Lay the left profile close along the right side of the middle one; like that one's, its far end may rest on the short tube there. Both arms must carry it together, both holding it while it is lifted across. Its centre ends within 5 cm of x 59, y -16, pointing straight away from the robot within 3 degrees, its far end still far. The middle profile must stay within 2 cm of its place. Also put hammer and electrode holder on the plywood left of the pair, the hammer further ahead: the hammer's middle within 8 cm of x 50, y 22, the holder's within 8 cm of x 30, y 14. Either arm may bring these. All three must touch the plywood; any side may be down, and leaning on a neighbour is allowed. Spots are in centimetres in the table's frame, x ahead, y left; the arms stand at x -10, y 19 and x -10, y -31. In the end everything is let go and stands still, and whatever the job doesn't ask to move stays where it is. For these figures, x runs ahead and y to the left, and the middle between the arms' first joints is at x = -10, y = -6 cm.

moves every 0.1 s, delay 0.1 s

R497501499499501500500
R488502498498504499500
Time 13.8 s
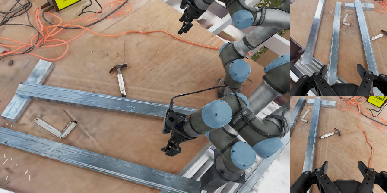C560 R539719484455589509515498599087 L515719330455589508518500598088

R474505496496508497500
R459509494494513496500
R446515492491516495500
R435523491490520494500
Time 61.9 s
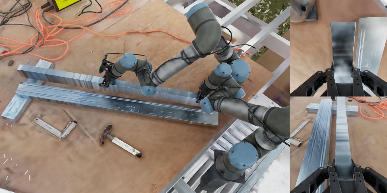C560 R429796448440579510515500599043 L575803425481598503485500401044

R501507501 L499503501
R501507501 L499503501
R501507501 L499503501
R501508501 L499503500
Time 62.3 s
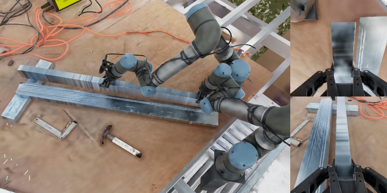C560 R429797448439579510515500599043 L575804425481598503485500401044

R501508501 L499503500
R501507501 L500502500
R501505501
R501504501
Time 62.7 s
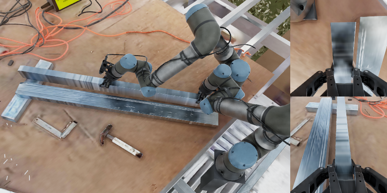C560 R429798448440579510515500599043 L575805425481598503485500401044

R501504501
R501503501
R501503501
R501502501
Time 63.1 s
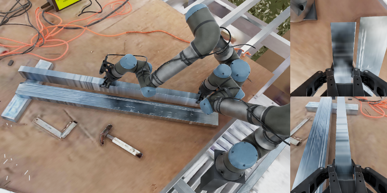C560 R429798448440579510515500599043 L575805425481598503485500401044

R501502501
R501502501
R501502501
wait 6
R501502500500500500520 L499500501500500500520
R501502500500500500520 L499500501500500500520
R501502500500500500520 L499500501500500500520
R500501500500500499514 L501500500500500500514
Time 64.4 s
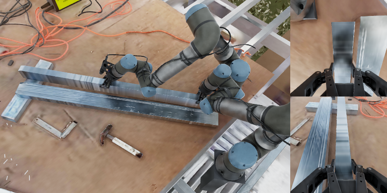C560 R429798448439579510515500599063 L575805425481598503485500401062

hold
hold
hold
hold
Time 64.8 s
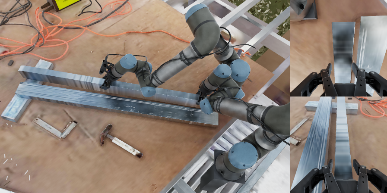C560 R429799448440579510515500599063 L575805425481598503485500401064

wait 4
R500494500500500500524 L500494500500500500524
R500488500500500500524 L500488500500500500524
R500482500500500501524 L499483501500500500523
R500480499500500501510 L499482501500500500510
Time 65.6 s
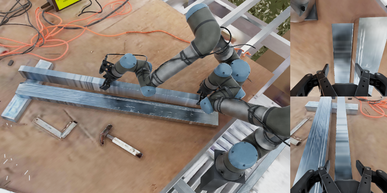C560 R429796448440580510515500599088 L575802425481598503485500401088

R500480499 L499482501
R500482499 L499483501
R500481500 L499484501
R500481500 L499483501
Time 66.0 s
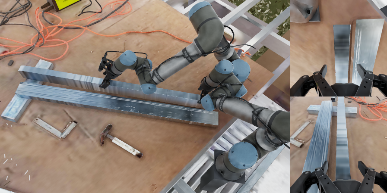C560 R429790448440579510515499599087 L575796425481598503485500401087

R500480500 L499482501
R499480500 L499482501
R500480500 L499483501
R500481500 L499484501
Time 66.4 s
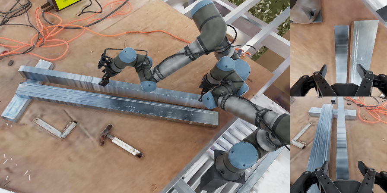C560 R429784448440579510515500599087 L575790425481598503485500401087

R500487500 L499490501
R499493500 L499495500
R500497500
R500498500
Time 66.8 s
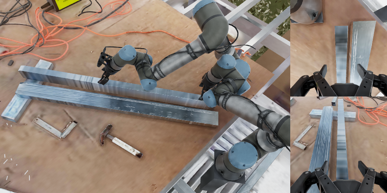C560 R429782448440579510515500599087 L575788425481598503485500401087

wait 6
R501500505500501500500
R505501520500503498500
R511503542499506497500
R520506567499509495500
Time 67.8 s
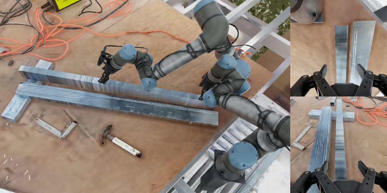C560 R430781454441580512518499598087 L575788425481598503485500401087

R529509586499511493500
R541510603499514491500
R555511616498516490500
R571512625496519490500
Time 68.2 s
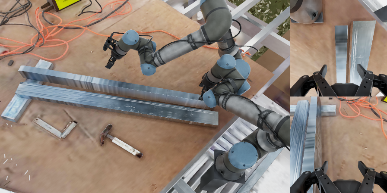C560 R443785489452586519534498594087 L575788425481598503485500401087

R587513629495521489500
R560508583496514493500
R571508581496515492500
R591510586494517491500
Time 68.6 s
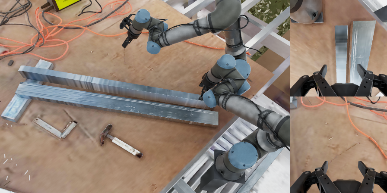C560 R467788523465591523551498586087 L575788425481598503485500401087

R584509577495516492500
R592509568494517493500
R611511566492520492500
R600509561493518493500
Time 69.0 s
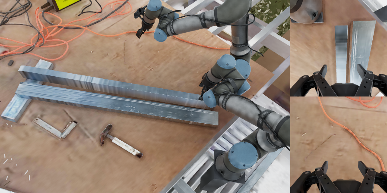C560 R504792554481596522571498571087 L575788425481598503485500401088

R604508547492518493500
R620509539490520493500
R609508535491518494500
R608507521491518495500
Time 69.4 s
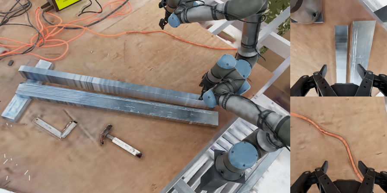C560 R545795570494599514585498552087 L575788425481598503485500401088

R619509509489521495500
R608507508490519496500
R601506495490519497500
R606506483489521498500
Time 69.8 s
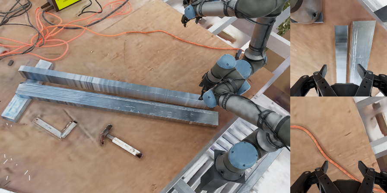C560 R578797573501600504594498534087 L575788425481598503485500401088

R642507468485529498500
R626506456485528499500
R611505447486526500500
R595504442487525501500
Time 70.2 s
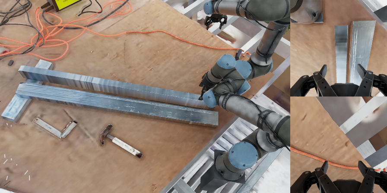C560 R626799560501599485600499500087 L575788425481598503485500401088

R580503439488523502500
R565502441489521503500
R551502445490518503500
R539501451492516503500
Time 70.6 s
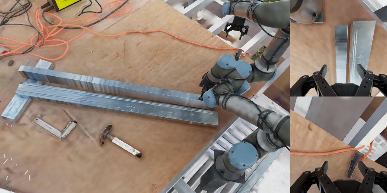C560 R651800539492596472596500473087 L575788425481598503485500401088

R528501459494513502500
R519500469496510502500
R511500482497506501500
R505500492498503501500
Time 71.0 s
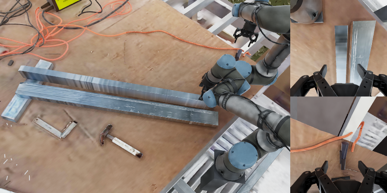C560 R660800527486594468592500461087 L575788425481598503485500401088

R501500498
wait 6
L497500499
L489498496500497500500
L476496490500493500500
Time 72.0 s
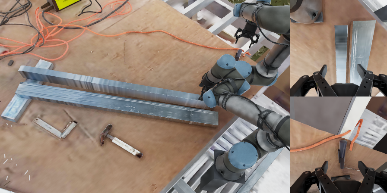C560 R660800526485593467592500460087 L573788424481598503485500401088

L463492483500488500500
L452490475500485500500
L443488467500481500500
L437487457500479500500
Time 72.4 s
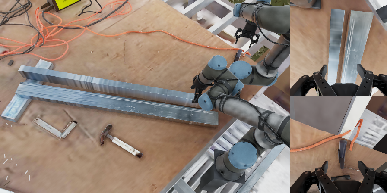C560 R660800526485593467592500460087 L558785416481598499503500400088

L433484448500476501500
L433483437500474501500
L434482428500472500500
L439482419500471500500
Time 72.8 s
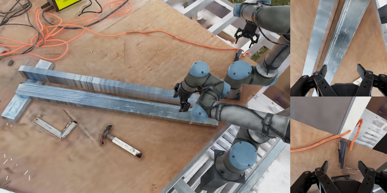C560 R660800526485593467592500460087 L534779395482598493534500406088

L446481412500471500500
L455481406500470500500
L464480402500470500500
L475481402500471500500
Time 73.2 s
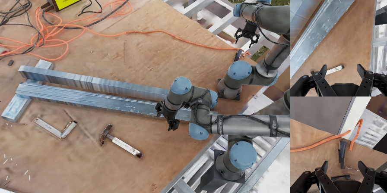C560 R660800526485593467592500460087 L517773361486598487566499425088

L485481404500472501500
L494483407500473500500
L501483414500474500500
L508485421500477500500
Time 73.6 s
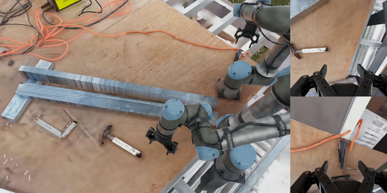C560 R660800526485593467592500460087 L514766328491598483588499452088

L512486431500479501500
L514488442500482500500
L513490454500485500500
L511493467500490500500
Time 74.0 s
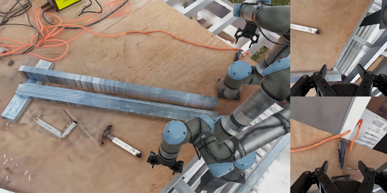C560 R660800526485593467592500460087 L518762306496598481597499474088

L508496480500494500500
L504498492
L501499498
hold
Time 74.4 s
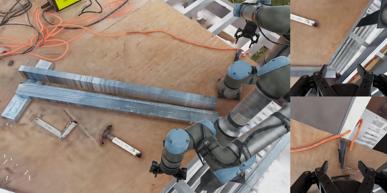C560 R660800526485593467592500460087 L520761301496598481598499479088

hold
hold
R499504495500500500490
R497508491500500500490
R496512487500500500490
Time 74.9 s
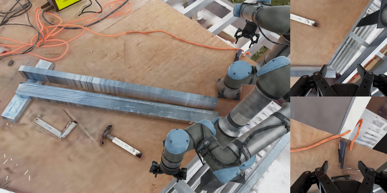C560 R660801525485593467592500460078 L520761301496598481598499479088

R496510490
R497511491
R497512492
R496514491
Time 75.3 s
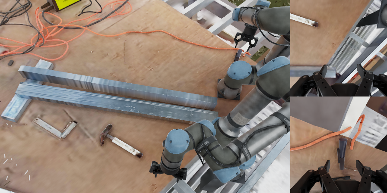C560 R659805522485593467591500460077 L520761300497598481598499479088

R496514491
R496514491
R497515491
R497516492
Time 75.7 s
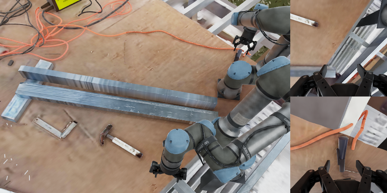C560 R657810519485593467591500460077 L520761300497598481598499479088

R497516493
R496516493
R496515493
R497516493
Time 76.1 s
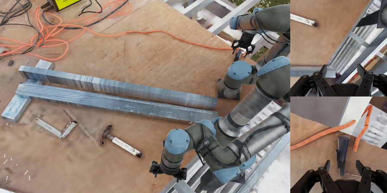C560 R656816516485593467591500460077 L520761300497598481598499479088

R498513495
R499508496
R499502498
R499500499500500500460
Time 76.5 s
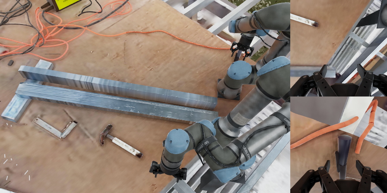C560 R656819515485593467592500460077 L520761301497598481598499479088

R499500500500500500460
R499500500500500500460
R500500499500500500460
R500500499500500500460
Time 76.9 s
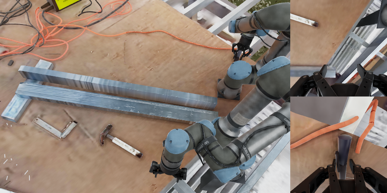C560 R656819515485593467591500460036 L520761301497598481598499479088

R500500499500500500464
R500500500500500500473
R500500500500500500473
R500500500500500500473
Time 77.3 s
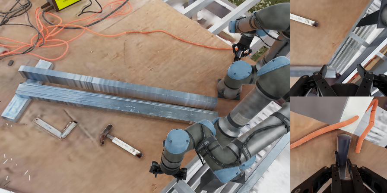C560 R656819515485593467591500460027 L520761301497598481598499479088

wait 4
R500494500
R500488500
R500483501
R500488502
R500488502
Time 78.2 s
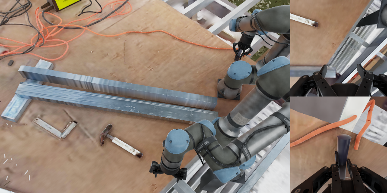C560 R656815515485593467591500460027 L520761301497598481598499479088

R500487501
R500483501
R500485501
R500485501
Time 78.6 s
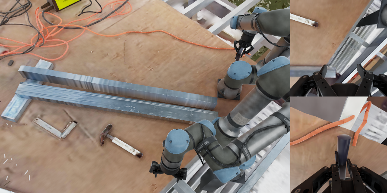C560 R656810515485593467591500460027 L520761301497598481598499479088

R500484501
R500483501
R500482502
R500488502
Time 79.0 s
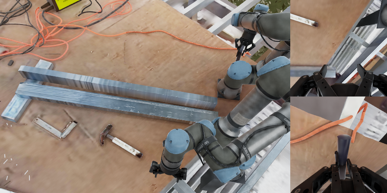C560 R656804515485593467591500460027 L520761301497598481598499479088

R500493502
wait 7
R498500501
R493499506501499500490
R485497514501498499490
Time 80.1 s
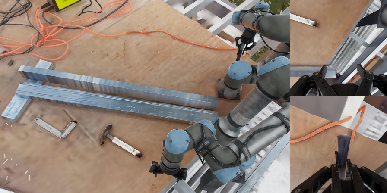C560 R655803515485593467592500460027 L520761301497598481598499479088

R476495523501496499490
R466493528501494499490
R455492532501492499490
R444491534502491499490
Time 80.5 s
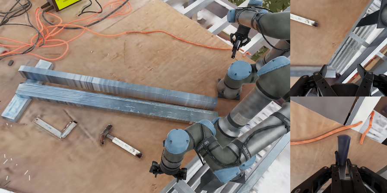C560 R644800524489594468594500466027 L520761301497598481598499479088

R432490534502491498490
R421489530502490499490
R410488525502489499490
R401487517502488500490
